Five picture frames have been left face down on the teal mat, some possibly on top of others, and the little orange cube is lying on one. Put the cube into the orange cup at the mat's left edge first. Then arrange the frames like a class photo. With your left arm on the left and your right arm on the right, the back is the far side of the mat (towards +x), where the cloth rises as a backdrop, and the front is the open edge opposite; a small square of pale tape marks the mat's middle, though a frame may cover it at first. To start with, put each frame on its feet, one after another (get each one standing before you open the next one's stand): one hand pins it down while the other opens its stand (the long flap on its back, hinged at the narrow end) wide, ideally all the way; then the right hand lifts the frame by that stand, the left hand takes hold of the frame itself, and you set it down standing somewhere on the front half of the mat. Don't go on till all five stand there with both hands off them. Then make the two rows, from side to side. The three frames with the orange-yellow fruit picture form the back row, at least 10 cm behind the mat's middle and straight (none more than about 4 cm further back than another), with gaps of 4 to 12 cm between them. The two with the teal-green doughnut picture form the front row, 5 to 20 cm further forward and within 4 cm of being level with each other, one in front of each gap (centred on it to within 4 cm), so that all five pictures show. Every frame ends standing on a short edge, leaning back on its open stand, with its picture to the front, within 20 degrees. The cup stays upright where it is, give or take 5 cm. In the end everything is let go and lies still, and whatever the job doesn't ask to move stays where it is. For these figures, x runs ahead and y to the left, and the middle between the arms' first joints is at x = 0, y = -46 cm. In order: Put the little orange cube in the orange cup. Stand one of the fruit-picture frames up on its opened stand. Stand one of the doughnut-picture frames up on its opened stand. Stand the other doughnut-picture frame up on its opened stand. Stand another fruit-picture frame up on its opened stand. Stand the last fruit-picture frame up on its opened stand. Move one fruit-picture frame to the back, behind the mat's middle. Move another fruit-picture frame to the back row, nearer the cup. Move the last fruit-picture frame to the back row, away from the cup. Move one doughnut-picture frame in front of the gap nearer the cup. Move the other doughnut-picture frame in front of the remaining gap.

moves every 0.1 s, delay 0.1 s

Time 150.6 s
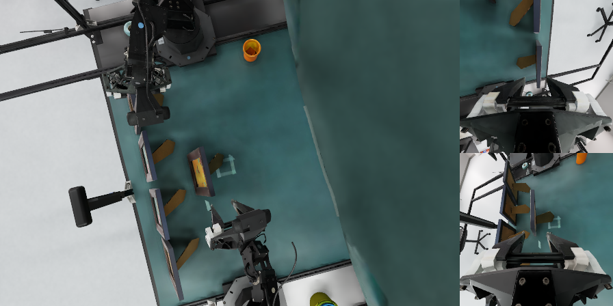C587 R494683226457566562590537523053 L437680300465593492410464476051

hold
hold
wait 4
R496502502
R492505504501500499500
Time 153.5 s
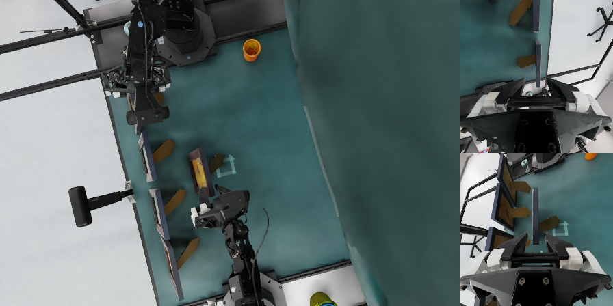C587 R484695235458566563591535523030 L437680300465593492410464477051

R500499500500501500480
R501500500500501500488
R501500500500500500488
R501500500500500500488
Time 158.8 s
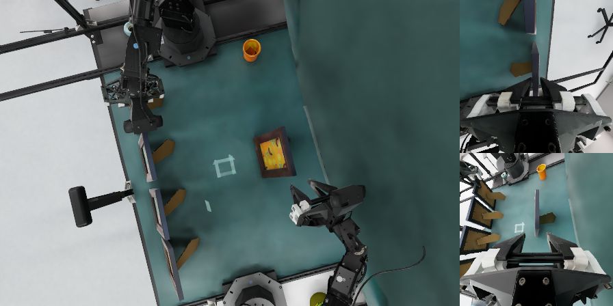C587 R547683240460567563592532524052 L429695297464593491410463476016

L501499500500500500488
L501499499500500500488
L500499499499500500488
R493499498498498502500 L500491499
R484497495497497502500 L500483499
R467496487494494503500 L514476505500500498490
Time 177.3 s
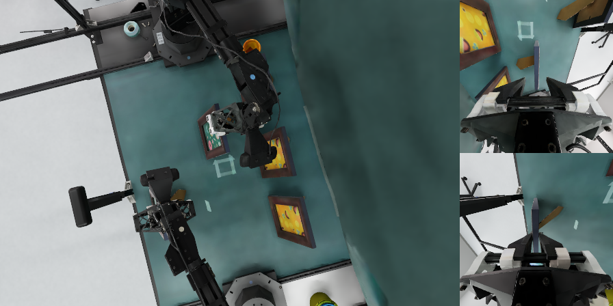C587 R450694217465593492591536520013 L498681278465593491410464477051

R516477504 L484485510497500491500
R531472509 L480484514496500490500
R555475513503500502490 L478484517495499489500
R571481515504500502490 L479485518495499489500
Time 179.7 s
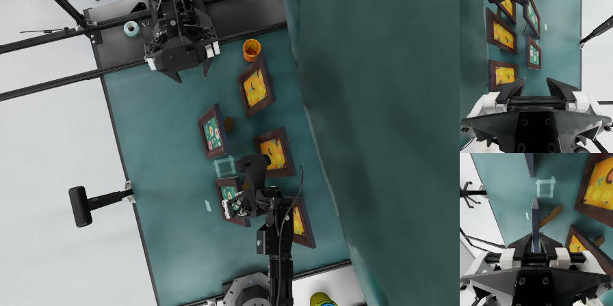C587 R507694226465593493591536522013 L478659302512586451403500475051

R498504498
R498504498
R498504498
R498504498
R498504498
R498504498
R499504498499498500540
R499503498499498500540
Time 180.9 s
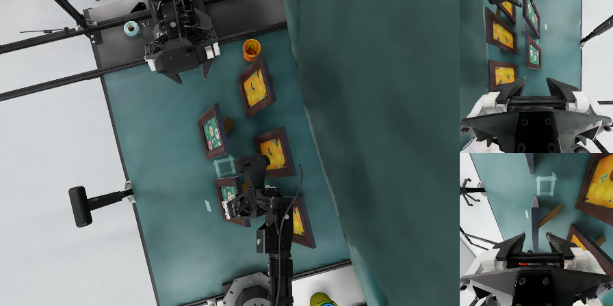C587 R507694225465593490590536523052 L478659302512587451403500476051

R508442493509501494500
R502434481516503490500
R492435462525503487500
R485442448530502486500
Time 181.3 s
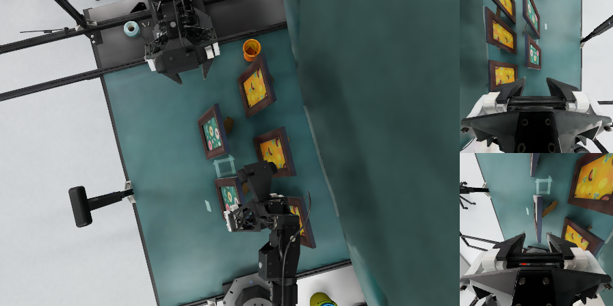C587 R509677221473596500593526524052 L478659302512587451403500476051

R488454441534503489500
R495462442535503492500
R501475458527503496500
R503486473519501498500
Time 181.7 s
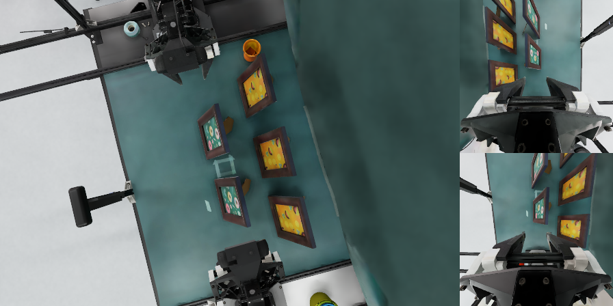C587 R505661201485591539596505527052 L478659302512587451403500476051

R503496489509501499500
R502499497504501499500
R501501501
R500501502
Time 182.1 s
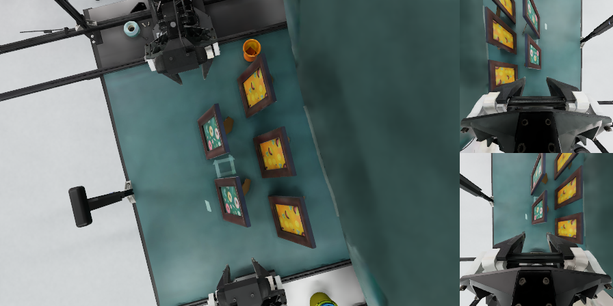C587 R506658195486586550596501526052 L478659302512587451403500476051

R500501503
R500501503
R499501502
R500501502
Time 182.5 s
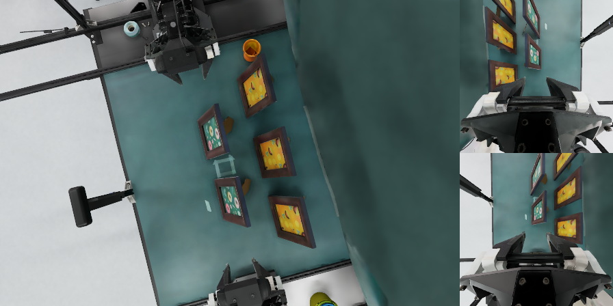C587 R506658195486585550597500526052 L478659302512587451403500476051

hold
hold
hold
hold
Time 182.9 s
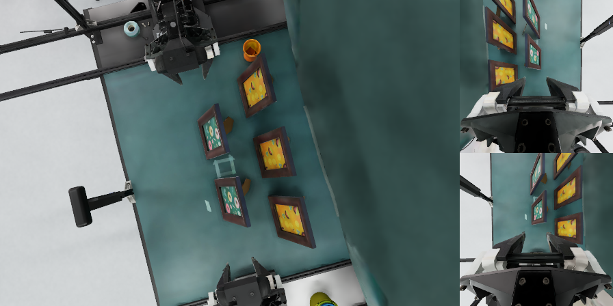C587 R506658196486586550597500526052 L478659302512587451403500476051

hold
hold
hold
hold
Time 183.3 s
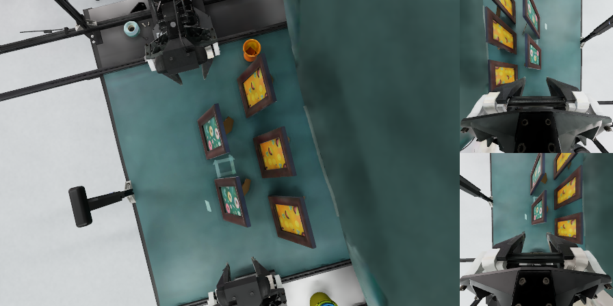C587 R506658196486586550597500526052 L478659302512587451403500476051

hold
hold
hold
hold
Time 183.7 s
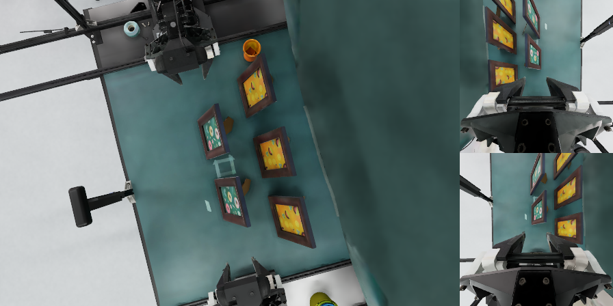C587 R506658196486586550597500526052 L478659302512587451403500476051

hold
hold
hold
hold
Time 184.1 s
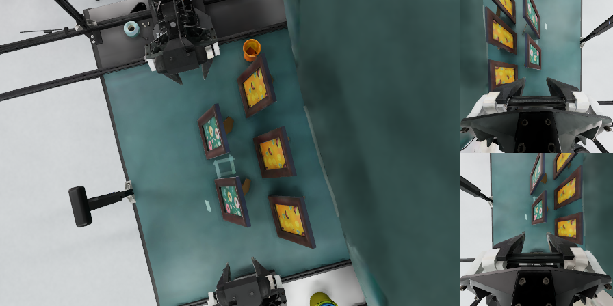C587 R506658196486586550597500526052 L478659302512587451403500476051

done
